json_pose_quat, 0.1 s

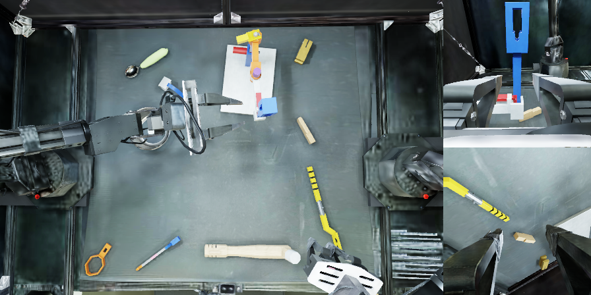R -156 -200 191, 35 20 -92, 35 88 32, 39. L 120 -26 235, 9 -100 1, -99 -9 -8, 34. Camera 1 -7 855, 8 2 -100, 0 -100 -2
{"right": {"position": [-0.156, -0.200, 0.191], "rotation": [0.153, 0.204, 0.957, 0.137], "gripper": 0.039}, "left": {"position": [0.120, -0.026, 0.235], "rotation": [0.458, 0.501, -0.494, 0.543], "gripper": 0.034}}

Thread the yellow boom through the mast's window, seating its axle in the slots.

{"right": {"position": [-0.160, -0.216, 0.158], "rotation": [0.156, 0.132, 0.968, 0.145], "gripper": 0.040}, "left": {"rotation": [0.458, 0.501, -0.495, 0.542]}}
